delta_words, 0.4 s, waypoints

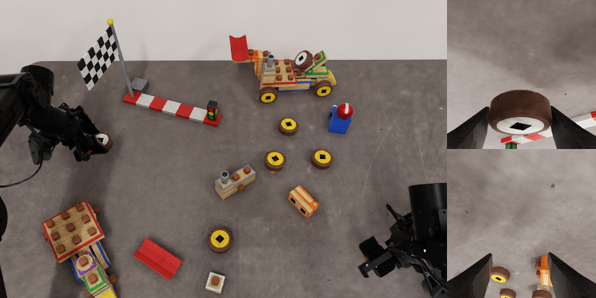R 294 607 232, -1 91 42, -86 21 -46, 49. L -288 647 482, 43 87 24, -49 0 87, 52. Camera 714, 0 81 58, 100 0 0

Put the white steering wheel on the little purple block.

R right 0 tipaway 0 open 1 L right 16 up 67 near 145 tipnear 1 ccw 17 close 13
